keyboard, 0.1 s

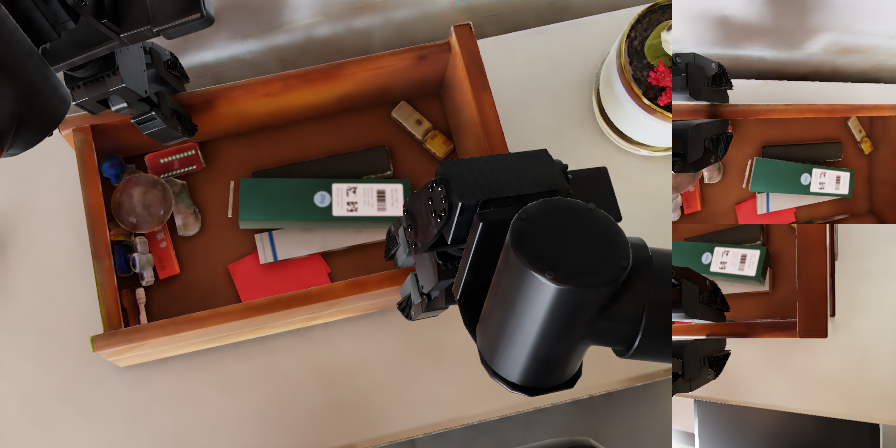R 67 856 174, -19 98 -5, 21 -1 -98, 16. L -159 854 353, 34 94 7, 20 0 -98, 16. Camera 976, 0 97 26, 100 0 0

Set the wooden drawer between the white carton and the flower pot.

R> f1 x16 L> f1 x16
